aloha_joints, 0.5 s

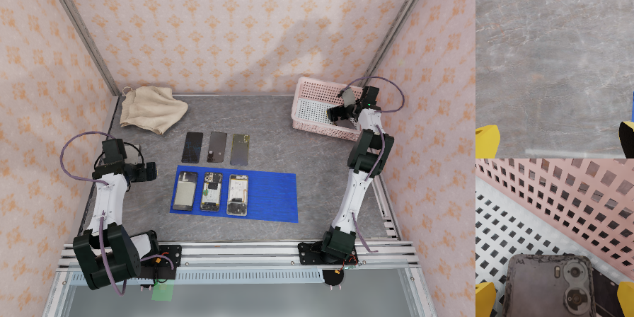R joints -21 149 127 -27 -25 -33, 626 -466 37, 70 18 -69, 33 -94 9, 89. L joints 20 65 45 -41 6 10, 270 365 110, 49 4 -87, 9 -100 0, 86. Camera -166 27 945, 50 -2 -86, -1 -100 2
[0.341, 1.135, 0.781, -0.707, 0.108, 0.168, 0.92, -0.364, 2.593, 2.209, -0.465, -0.433, -0.574, 0.96]

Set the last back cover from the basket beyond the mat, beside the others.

[0.341, 1.135, 0.781, -0.707, 0.108, 0.168, 0.91, -0.365, 2.612, 2.213, -0.473, -0.433, -0.575, 0.98]
